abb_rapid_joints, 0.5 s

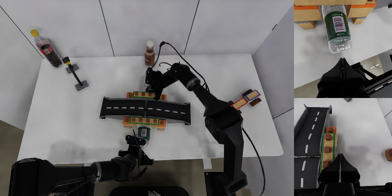R joints 24 124 -103 34 59 -75, 417 -3 67, 5 58 -82, 99 -10 -1, 0. L joints -78 85 -39 37 35 -92, 128 37 31, 35 -26 -90, -30 -94 16, 0. Camera 2 13 852, 43 -1 -90, -2 -100 0
T_ROB_R: MoveAbsJ [23.7,124.2,-103.0,33.7,58.7,-75.3], vmax, fine, tool0;
T_ROB_R: g_MoveTo 0.0;
T_ROB_L: MoveAbsJ [-77.8,84.7,-39.1,36.7,34.6,-92.0], vmax, fine, tool0;
T_ROB_L: g_MoveTo 0.0;

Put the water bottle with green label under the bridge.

T_ROB_L: MoveAbsJ [-77.7,84.9,-39.9,34.9,36.3,-89.7], vmax, fine, tool0;
